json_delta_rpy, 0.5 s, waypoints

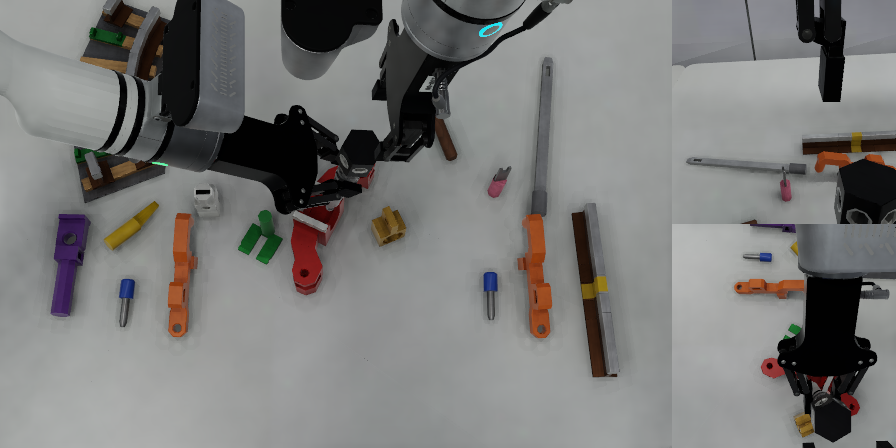R 381 -26 291, 7 17 -98, 100 3 8, 42. L 390 5 175, 7 -77 -63, -100 -2 -8, 21. Camera 110 14 790, 35 0 -93, 0 -100 0

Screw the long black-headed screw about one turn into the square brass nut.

{"right": {"position": {"x": 5.1, "y": 18.3, "z": -61.5}, "rotation": {"roll": 0.1, "pitch": 0.0, "yaw": -0.2}, "grip": 0.67}, "left": {"position": {"x": -0.2, "y": -0.2, "z": 0.0}, "rotation": {"roll": 0.0, "pitch": 0.1, "yaw": -0.1}, "grip": 0.00}}
